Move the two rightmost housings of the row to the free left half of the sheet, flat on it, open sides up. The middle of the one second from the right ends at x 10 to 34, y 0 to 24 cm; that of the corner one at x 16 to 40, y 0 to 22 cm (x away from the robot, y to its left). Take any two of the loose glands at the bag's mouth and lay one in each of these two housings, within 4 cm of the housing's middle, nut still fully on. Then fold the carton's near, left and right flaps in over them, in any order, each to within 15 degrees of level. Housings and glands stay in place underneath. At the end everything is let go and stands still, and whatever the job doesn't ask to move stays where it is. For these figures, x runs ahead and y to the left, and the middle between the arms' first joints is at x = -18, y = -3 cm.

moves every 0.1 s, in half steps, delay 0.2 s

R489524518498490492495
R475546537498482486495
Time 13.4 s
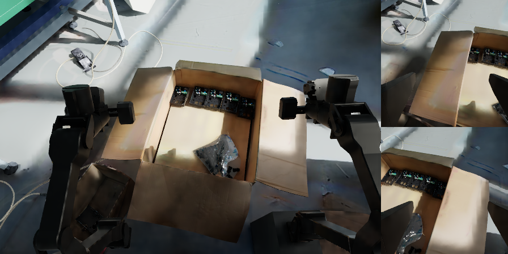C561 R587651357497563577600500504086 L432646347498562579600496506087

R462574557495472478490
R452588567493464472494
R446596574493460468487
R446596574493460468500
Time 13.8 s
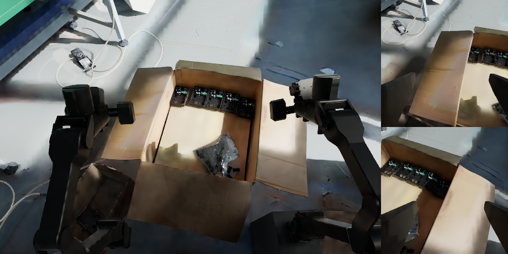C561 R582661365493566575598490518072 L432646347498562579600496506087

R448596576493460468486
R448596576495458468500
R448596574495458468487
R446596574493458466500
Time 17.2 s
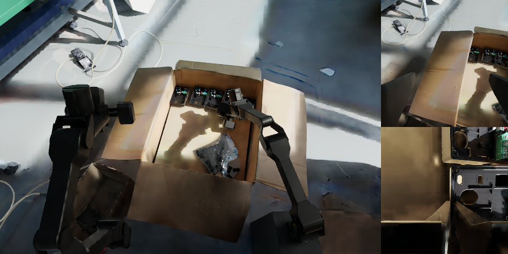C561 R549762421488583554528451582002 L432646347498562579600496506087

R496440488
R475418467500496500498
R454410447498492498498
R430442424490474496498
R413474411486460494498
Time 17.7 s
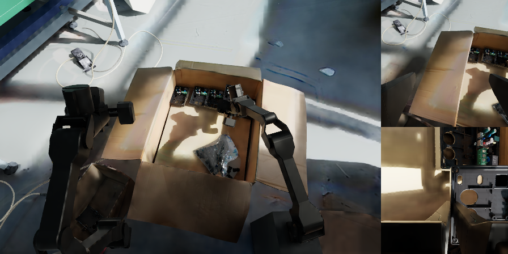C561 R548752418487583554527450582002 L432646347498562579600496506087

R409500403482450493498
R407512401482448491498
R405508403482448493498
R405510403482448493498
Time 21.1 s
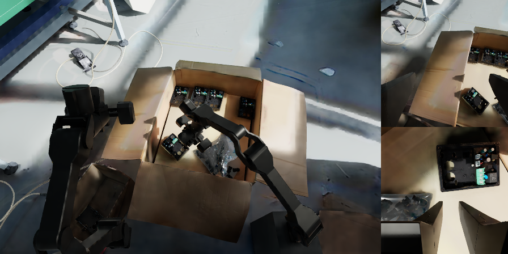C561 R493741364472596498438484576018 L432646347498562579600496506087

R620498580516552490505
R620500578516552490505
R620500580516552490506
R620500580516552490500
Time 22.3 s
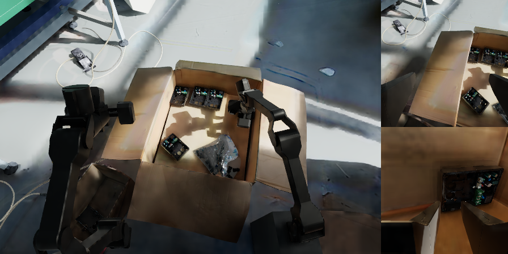C561 R568747408513593536520462590024 L432646347498562579600496506087

hold
hold
hold
hold
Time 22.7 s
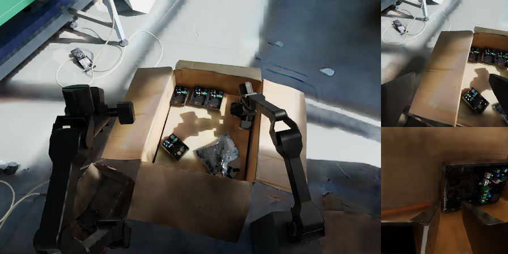C561 R571752408513592536519462590024 L432646347498562579600496506087

hold
R498520510500504506500
R495540520500506514500
R495548518500504512500
R498546510
R500538508
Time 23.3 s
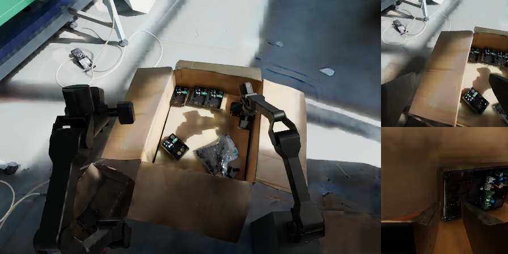C561 R571756411509593536524463590024 L432646347498562579600496506087

R498532508
R498518504500500500476
R498506500498500500476
R500500498498500500488
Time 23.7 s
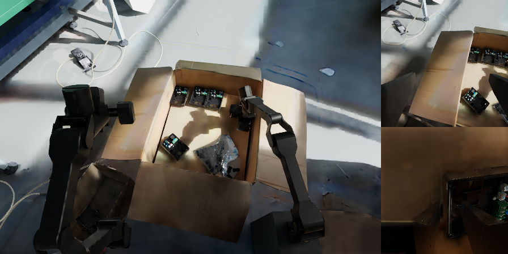C561 R571763412508593536525463589018 L432646347498562579600496506087

R502500500500500500495
R502500500500500500495
R500502498500500500495
hold
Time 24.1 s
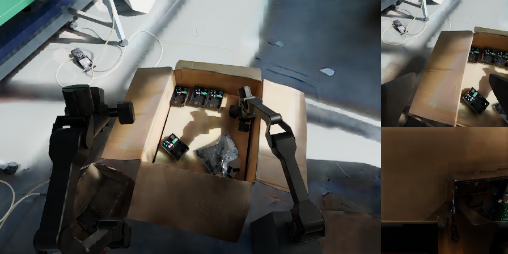C561 R570764412508593536524464590005 L432646347498562579600496506087

hold
hold
hold
R498470494
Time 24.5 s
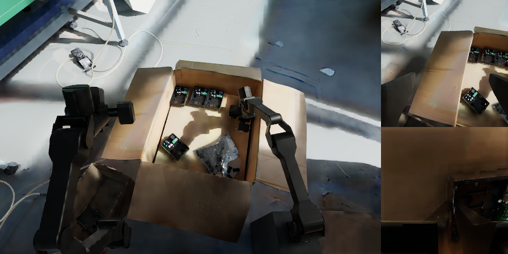C561 R570764412508593536524463590005 L432646347498562579600496506087

R496440488
R471416469500494498496
R447406454498488498496
R412440443494466494496
R390474441492448490500
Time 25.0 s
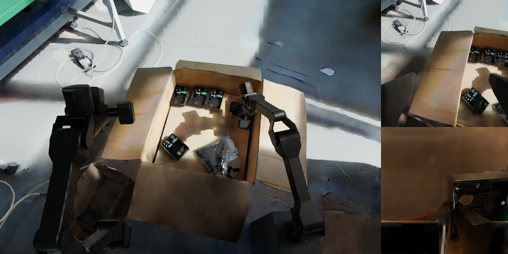C561 R568752409508593536522463590004 L432646347498562579600496506087

R384500439492438488500
R384508441492436488500
R386504445492438488498
R388504445490438488498
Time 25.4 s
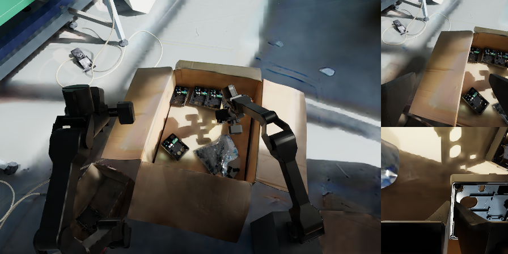C561 R546746397501595532488468594002 L432646347498562579600496506087

R386504445490438488498
R384506443492438488498
R392518447494442490498
R400532449492446490498
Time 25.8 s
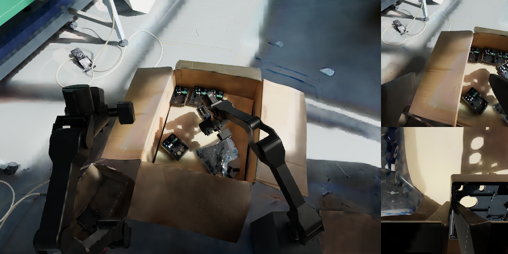C561 R522747387495597525447477582002 L432646347498562579600496506087

R437550466494466494498
R467564479498484498498
R488560490
R494550494
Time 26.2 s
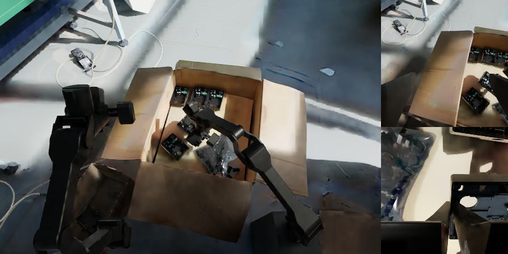C561 R506754377493598518423483562002 L432646347498562579600496506087

R496526496500498500514
R498510498500500500505
R500500500500500500506
hold
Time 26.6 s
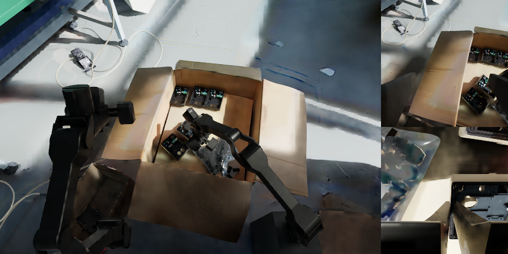C561 R505762376493598518423483562008 L432646347498562579600496506087

R500500500500500500514
R498500498500500500511
R498500500500500500506
R500502498
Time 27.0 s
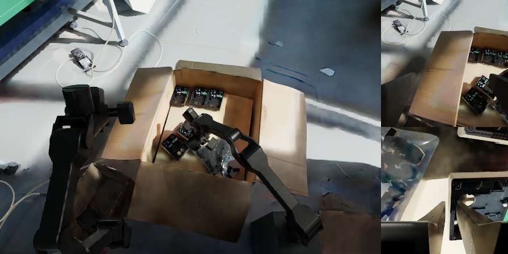C561 R505762376493598518423483562016 L432646347498562579600496506087

hold
hold
hold
hold
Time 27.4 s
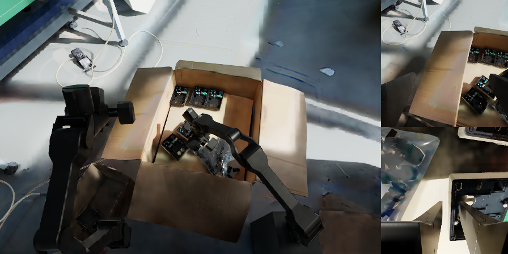C561 R505762376493598518423483561019 L432646347498562579600496506087

R500472500
R502444498
R510410488498500500500
R523398477496500498500
R554426446494498494507
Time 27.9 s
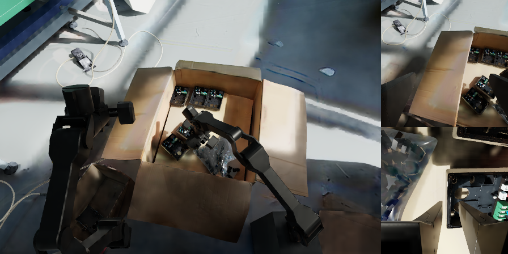C561 R505757376493598518423483561019 L432646347498562579600496506087

R578460424492496490507
R593490409488494488510
R591496409488494488500
R593494409490496490509
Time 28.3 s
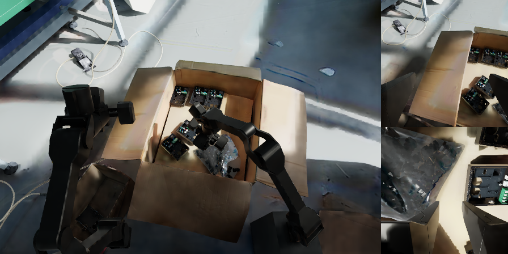C561 R516741365497599513422490561026 L432646347498562579600496506087

R591496409490496490506
R591496409490496488509
R589496411490496488505
R576498424492496490507
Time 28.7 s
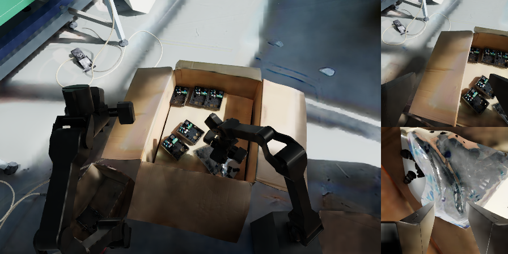C561 R535739346503600505419500559036 L432646347498562579600496506087

R560498438494496494500
R531498469
R512500490
hold
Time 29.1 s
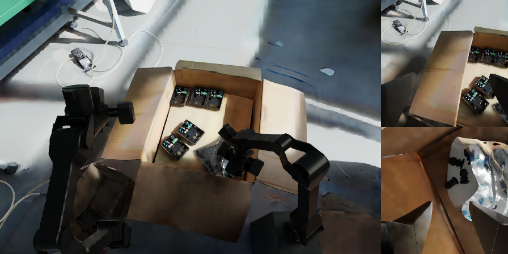C561 R548738333509600501418507557043 L432646347498562579600496506087

hold
hold
R500498506494526502500
R500494512490552504500
R501494518488566506500
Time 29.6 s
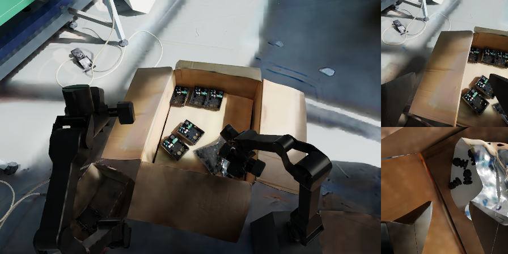C561 R549738332509600500418507557043 L432646347498562579600496506087

R500496514488566508500
R500500516488566508500
R500504516488566506500
R500512516488566506500
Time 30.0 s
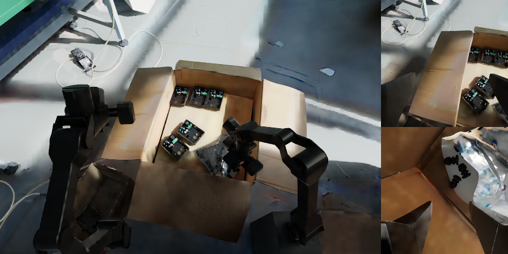C561 R550737335504599490450510586043 L432646347498562579600496506087

R502518514488566506500
R502564508490552506500
R500604504494538504500
R502610498496518502500
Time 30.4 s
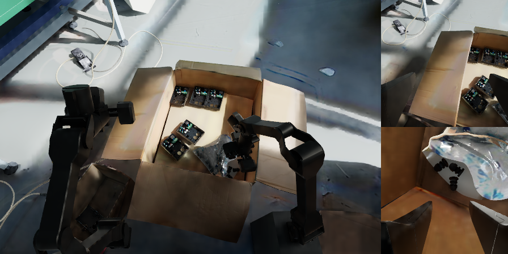C561 R551741338495598483493516598043 L432646347498562579600496506087

R502594498498508502500
R502562498
R502542498
R500524500
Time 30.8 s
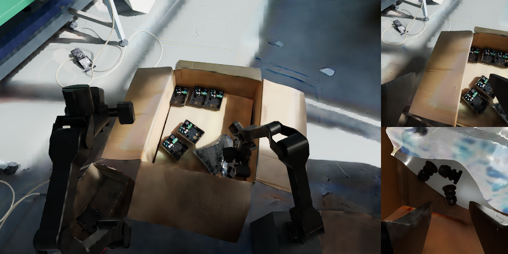C561 R552760337491598483506518598043 L432646347498562579600496506087

R498520500
R498510500
R500504502
hold
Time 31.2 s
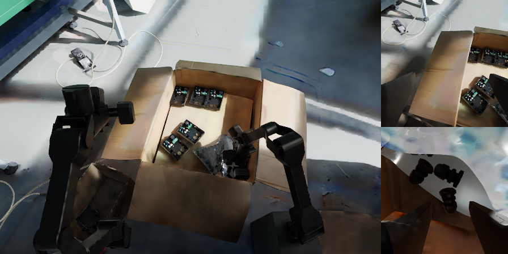C561 R552765337491598482506518598043 L432646347498562579600496506087

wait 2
R496502500
R496506502502500500500
R498508502
R500508500
R500508498
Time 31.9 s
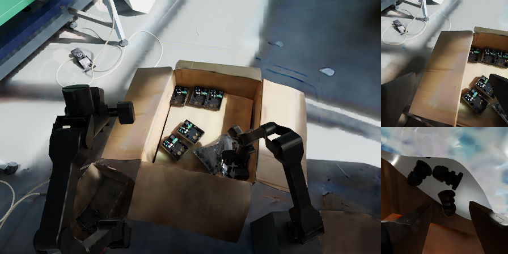C561 R551766337491598483505518598043 L432646347498562579600496506087

R500506500
R500506500
R500506500
R500506500500500500488
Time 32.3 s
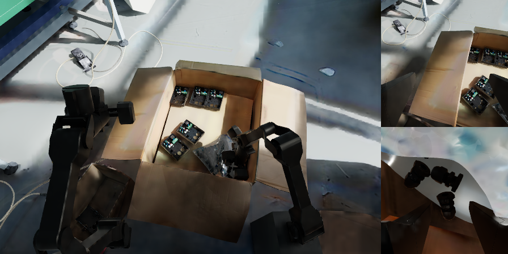C561 R551767337491598483505518598043 L432646347498562579600496506087

R500504500500500500488
R500504500500500500471
R502504500500500500483
R500502502500500500488
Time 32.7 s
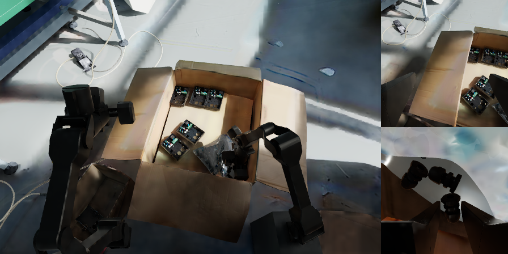C561 R551768337491598483505517598024 L432646347498562579600496506087

hold
hold
hold
hold
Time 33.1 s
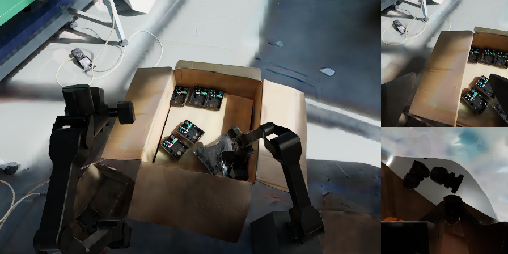C561 R551768337491598483505518598013 L432646347498562579600496506087

R500498498
R500496498
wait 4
R502466498
R502434498
R492398506504496502490
R484376512506492502490
R445410550518474507490
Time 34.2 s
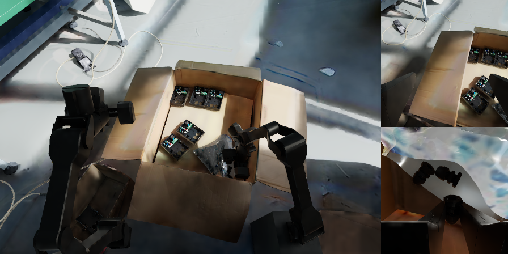C561 R551762337491598483505517598012 L432646347498562579600496506087

R410452579530456513490
R391490595537446517490
R391500599537446517490
R391506597536446515490
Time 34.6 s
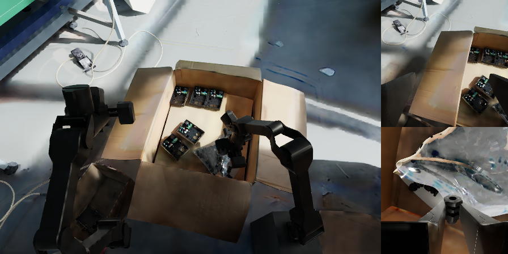C561 R541745346488599492488506599012 L432646347498562579600496506087

R391506597538446515490
R391506597538446515490
R389506599539446517490
R406502583530454513490
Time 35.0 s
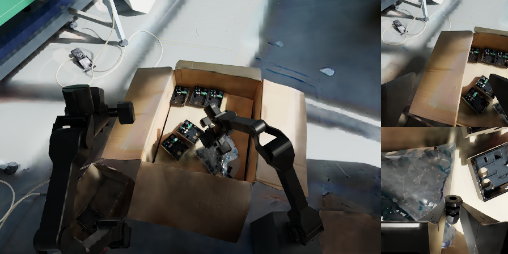C561 R516747369474596512449476583012 L432646347498562579600496506087

R424502566524464511490
R459502535514480506490
R486500512504492502490
hold
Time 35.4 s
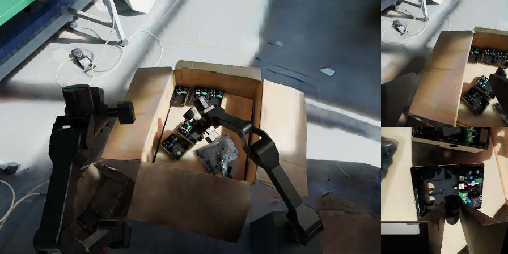C561 R498748384461590520431457559012 L432646347498562579600496506087

hold
hold
hold
R496520502
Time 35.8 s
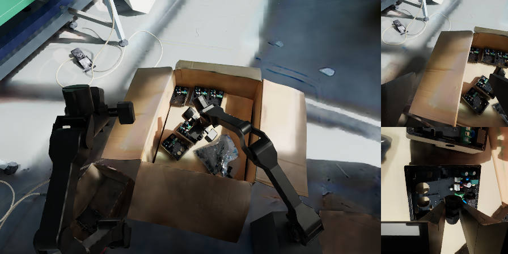C561 R497749385460590519430457557012 L432646347498562579600496506087

R492538504502502502490
R492546504
R494544502
R494534504
R496526504
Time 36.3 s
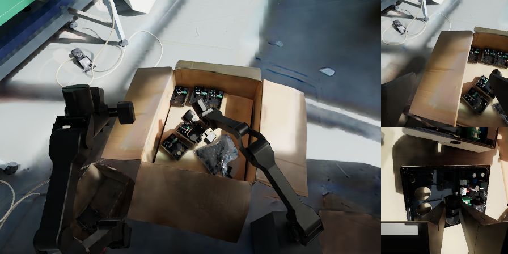C561 R496756385459589521431455557012 L432646347498562579600496506087

R496514502500500500514
R500502502500500500514
R500500500500500500513
hold
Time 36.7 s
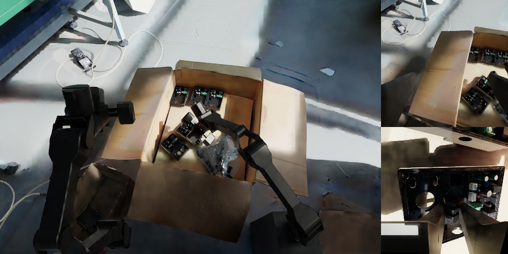C561 R496760385460589520431456557021 L432646347498562579600496506087

hold
hold
hold
R502472498
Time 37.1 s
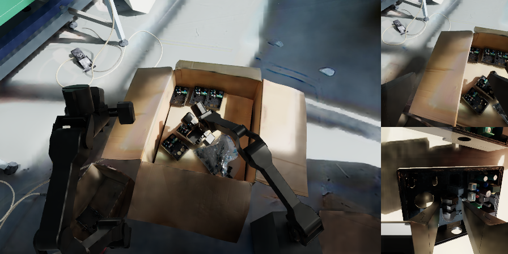C561 R495760385459589521431455557025 L432646347498562579600496506087

R502442498
R512412488498498494500
R525396475494496490500
R556432442485490480500
R580478418479486473500
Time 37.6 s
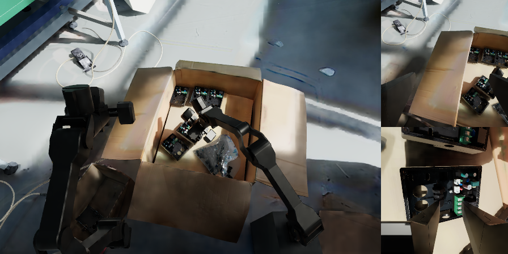C561 R497748384461590519430458558025 L432646347498562579600496506087

R591508403477484467500
R593516403477482467500
R591514405477482467505
R591514405475482467505
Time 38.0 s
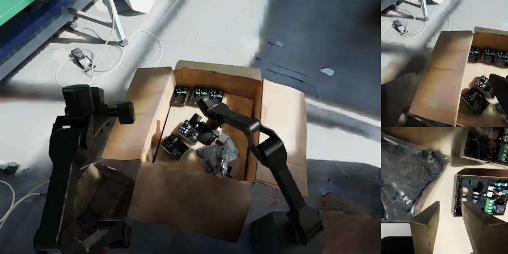C561 R512742367477597502419480555025 L432646347498562579600496506087

R591512407477484467505
R591512407477484467500
R576510422481486473500
R562510436483488478500
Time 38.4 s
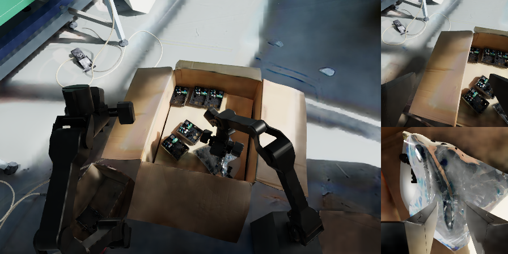C561 R531744347500599484411507546030 L432646347498562579600496506087

R531504467492494488500
R510500490
hold
hold
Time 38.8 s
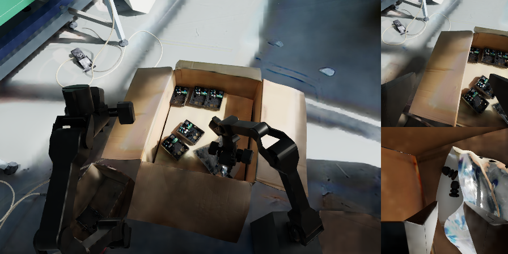C561 R541746337513596476410522538030 L432646347498562579600496506087

hold
R502528498502492504500
R506558494504484508500
R508576492502486506500
R504576496502490504500
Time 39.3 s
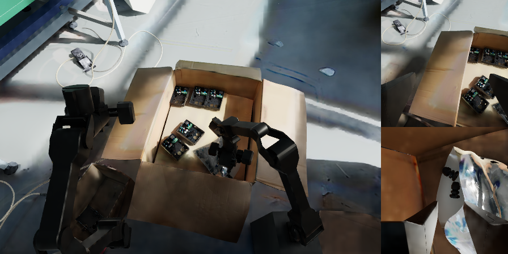C561 R541748336512596477409520536030 L432646347498562579600496506087

R502560498
R500546500
R500534500
R498530500
